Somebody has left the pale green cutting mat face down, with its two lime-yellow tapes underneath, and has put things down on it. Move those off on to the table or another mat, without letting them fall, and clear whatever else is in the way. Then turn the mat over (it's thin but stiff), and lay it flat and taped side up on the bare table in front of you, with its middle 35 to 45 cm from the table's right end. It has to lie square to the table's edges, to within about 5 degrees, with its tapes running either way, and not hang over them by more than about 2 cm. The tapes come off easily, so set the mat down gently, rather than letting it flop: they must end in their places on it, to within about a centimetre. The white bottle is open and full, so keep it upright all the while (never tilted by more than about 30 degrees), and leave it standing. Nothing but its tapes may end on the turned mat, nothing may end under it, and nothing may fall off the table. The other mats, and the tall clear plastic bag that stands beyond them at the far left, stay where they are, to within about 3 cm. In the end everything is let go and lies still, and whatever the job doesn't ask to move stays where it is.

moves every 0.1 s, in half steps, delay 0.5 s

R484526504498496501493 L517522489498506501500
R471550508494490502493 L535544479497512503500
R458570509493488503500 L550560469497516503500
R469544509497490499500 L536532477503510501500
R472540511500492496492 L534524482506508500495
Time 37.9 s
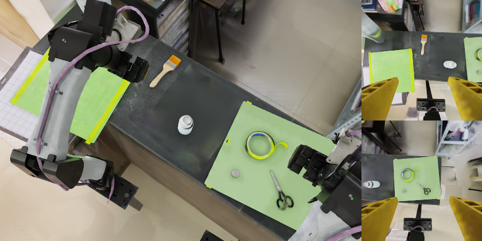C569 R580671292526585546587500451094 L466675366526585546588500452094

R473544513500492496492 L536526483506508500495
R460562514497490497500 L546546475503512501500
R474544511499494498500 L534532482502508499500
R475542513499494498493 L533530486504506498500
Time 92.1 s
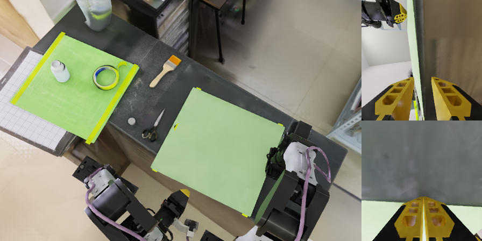C569 R574749308506600494469496405000 L508752288568530567483595474032

R535442511507502497500
R552416511507502495500
R569396510510502492500
R562416509509502490500
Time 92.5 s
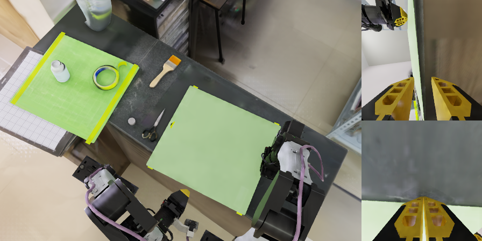C569 R571749308506600494468496405000 L508752288568530567483595474032

R543446504505500491500
R526474500501498493500
R526482505503498492500
R531484513507500491500
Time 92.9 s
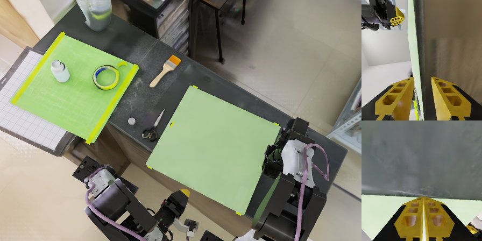C569 R574741309503600495467496406000 L508752288568530567483595474032

R533484517509500490500
R530484516507500491500
R524488512505500491500
R518494506503500492500
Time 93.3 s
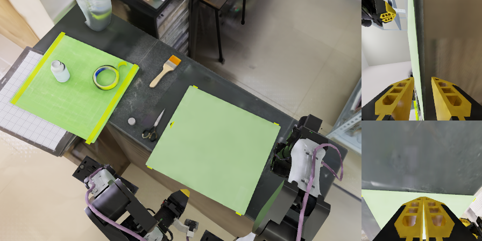C569 R575737307502600494467495406000 L508752288568530567483595474032

R512498502502500495500
R507500501
R504500500
hold
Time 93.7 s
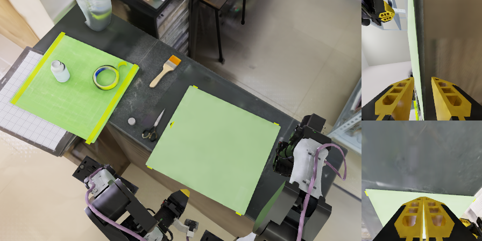C569 R578735309504600496468498405000 L508752288568530567483595474032

hold
hold
hold
R497502497
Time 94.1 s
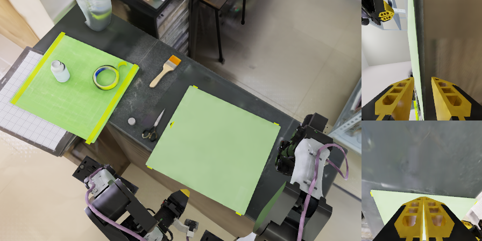C569 R579735309506600497468499405000 L508752288568530567483595474032

R497502497
R497502497
R509478485498500501514 L505500507502496499500
R521452472498500501514 L510502513
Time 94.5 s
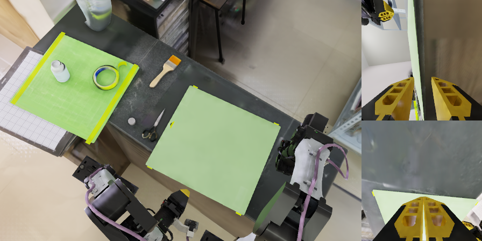C569 R580734309506600498468500405000 L508752288568530567483595474032

R530430462498500501509 L513502516502494499500
R525436472 L512502514502494499500
R522438469497492499514 L513502516502494499493
R523442460496486500514 L514502518503494501493
R521448461496486500508 L514500518503494501500
R528444458497480497500 L512500519503494501500
R528444458498474494500 L511500521504494500500
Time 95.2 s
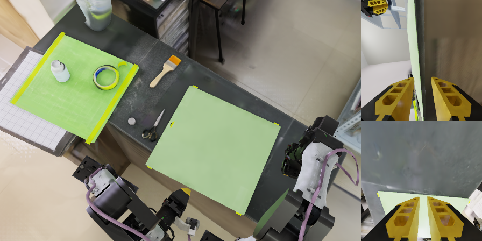C569 R585726306508600499466502406013 L509752290566530569484595473032

R532452457496464491500 L512500523503494501495
R534458458497456488500 L511498528504492500495
R534470462498448486500 L510498518
R535476464499444483500 L508496508
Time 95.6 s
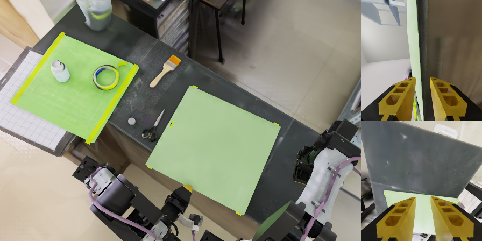C569 R589719300509600499470502405026 L511753293564531571485595472026

R534482467499442483500 L508484503502500499492
R535488468499440483500 L509472505502500499492
R539490473501440482500 L510452509502500499491
R539492475502440480500 L507442512504500500495
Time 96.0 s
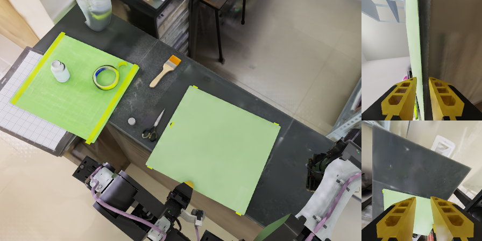C569 R594713293515599501486503401026 L512753297560531574486595472022

R540490477502440480500 L504430516505500502495
R542488481504438479500 L502422516507500506500
R540488486505442481500 L501422519509500507500
R534490493506446484500 L502432521510500509500
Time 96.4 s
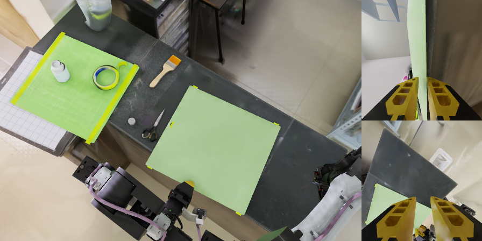C569 R598710285521598505512503401026 L513750297561531573487595471013

R528492499507452486500 L503444518510500509500
R521494509507464491500 L504462514510500509500
R512496514507474495500 L505468511508500508500
R506498519507484497500 L508470510507500506500
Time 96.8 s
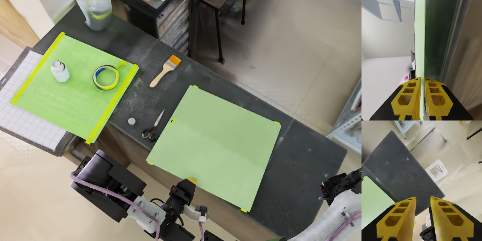C569 R603708278528595510536499407026 L514737298562530572490594469006

R506498519508490499500 L510468509
R506498519508494499500 L511470506
R505498517508496499500 L513472505
R504498516508498499500 L512474504
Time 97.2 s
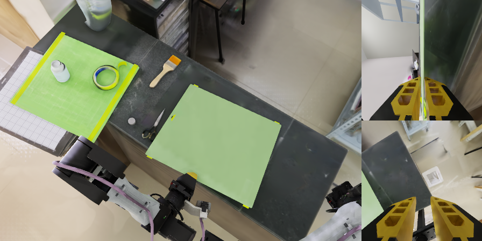C569 R606708275531594515552496414026 L514731300561530573487595471006

R503500512506498500500 L514472503
R501500508 L514474503
L513478501502500499495
L513484499500500500495
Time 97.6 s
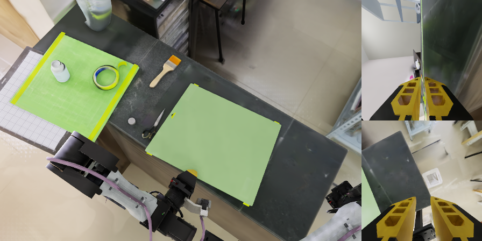C569 R606707276531594517555497416026 L514728301561530573486595472006

L513486499
L513486499
L513486499
L512488497
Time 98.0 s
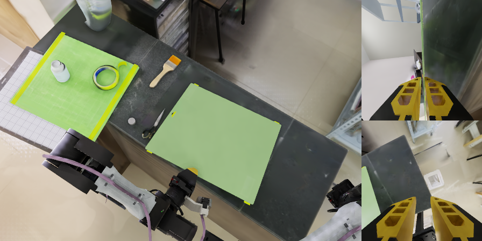C569 R607707278531593520555499417026 L514725302561530573485595473002

L510490498
L506492500
L503494501
L503496501
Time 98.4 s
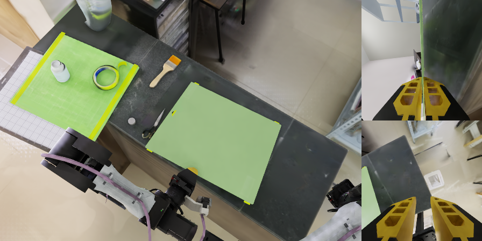C569 R607707278531593520555500417026 L514725302561531573484595473002

L502496499
L503496501
hold
hold
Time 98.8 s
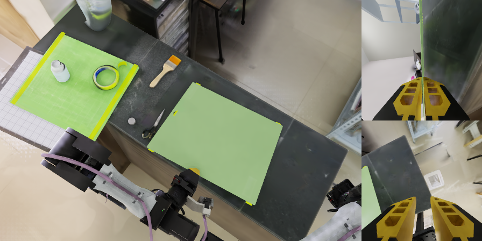C569 R607707278531593520555500417026 L515724302561532573484595472002

hold
hold
L494462502496500491499
L490426502489500483499
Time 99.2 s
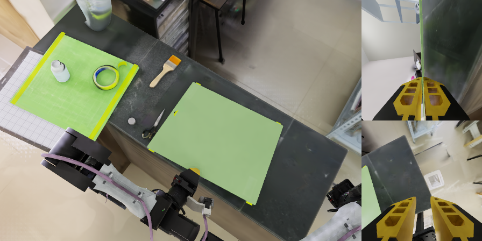C569 R607707278531593520555500417026 L515724302561531573484595472002

L485394506480502473499
L484380509474502468499
L480392515472504468499
L481406517471504473499
L485420515470506474499
L489424511465508473499
L493430509463510472499
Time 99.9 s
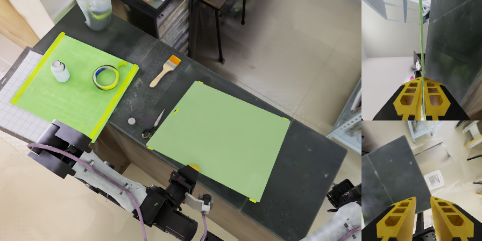C569 R607707278531593520555500417026 L515709302566528570499593463002

L496434506462512470499
L497442503459514469499
L499446503457516470499
L501448502455516469499
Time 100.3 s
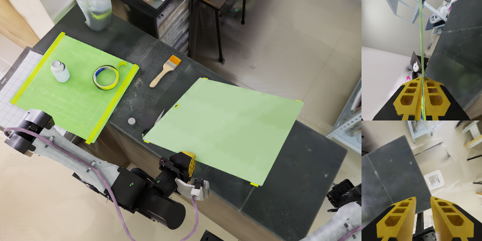C569 R607707278531593520555500417026 L512692307570524568518585451002

L503448501451518466499
L506454498449518465499
L507458497449520465499
L508462494447522466499
